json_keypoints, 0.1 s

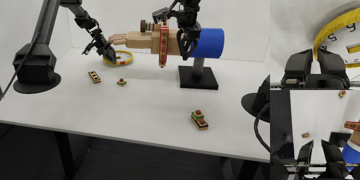R 226 -97 219, 2 4 -100, 98 18 3, 27. L 530 241 34, 2 -50 -87, 100 5 0, 6. Camera -451 -73 476, 84 17 -52, 20 -98 0
{"right": {"points": [223.9, -101.8, 339.2, 203.1, -101.2, 218.6, 249.7, -92.9, 219.9]}, "left": {"points": [527.4, 301.5, 137.4, 543.5, 242.1, 33.5, 517.3, 240.8, 33.5]}}

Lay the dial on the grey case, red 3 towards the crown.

{"right": {"points": [223.9, -101.8, 339.3, 202.5, -101.3, 218.7, 250.3, -92.8, 220.1]}, "left": {"points": [527.1, 303.2, 149.0, 540.1, 243.7, 45.1, 520.1, 242.7, 45.1]}}
